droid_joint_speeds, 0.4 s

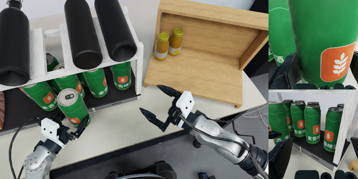R joints -14 -72 12 -38 74 12 0, 292 -79 216, 71 70 -4, 70 -71 0, 85. L joints -3 29 20 -30 -30 40 -37, 316 149 143, 81 -57 -8, -58 -82 3, 65. Camera 64 9 681, 49 -8 -87, -16 -99 0

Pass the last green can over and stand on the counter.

[0.03, -0.01, -0.02, 0.01, -0.01, -0.02, 0.02, 0.00, 0.11, 0.03, 0.32, 0.12, -0.01, -0.06, 0.01, 0.40]
